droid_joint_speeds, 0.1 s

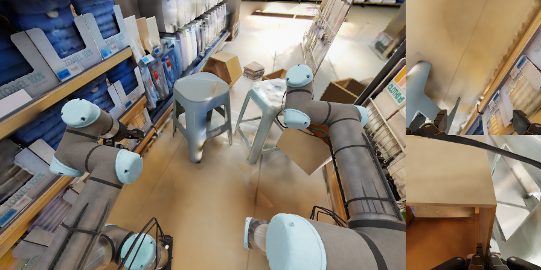R joints 73 -106 100 -114 -117 38, 462 -428 475, 30 -56 -77, 88 47 0, 4. L joints 72 -126 112 -104 -82 -17, 377 365 438, 49 0 -87, -2 100 -1, 87. Camera -111 67 969, 68 -3 -73, -4 -100 -1

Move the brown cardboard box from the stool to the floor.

[-0.02, 0.09, 0.68, -0.40, -0.22, 0.60, 1.00, 0.00, 0.00, 0.00, 0.00, 0.00, 0.00, 0.01]
